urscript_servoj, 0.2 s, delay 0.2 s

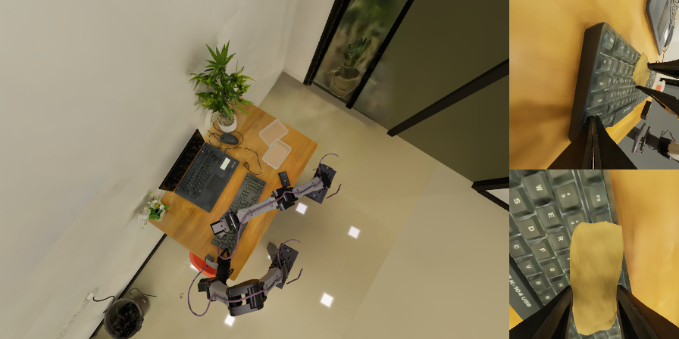R joints 52 153 141 -70 3 -24, 344 168 37, 12 8 -99, 96 -26 10, 42. L joints 38 119 61 -52 47 28, 287 318 30, 28 -71 -64, 18 -62 77, 0. Camera 259 74 1307, 8 -17 -98, -89 -46 1
servoj([0.8990, 2.6704, 2.4616, -1.2231, 0.0502, -0.4135]) # right
rq_move(136) # right
servoj([0.6602, 2.0735, 1.0703, -0.9004, 0.8254, 0.4887]) # left
rq_move(255) # left

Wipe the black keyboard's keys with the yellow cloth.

servoj([0.9686, 2.7939, 2.6376, -1.0523, -0.0933, -0.3356]) # right
rq_move(158) # right
servoj([0.6546, 2.0802, 1.0709, -0.9127, 0.8154, 0.4878]) # left
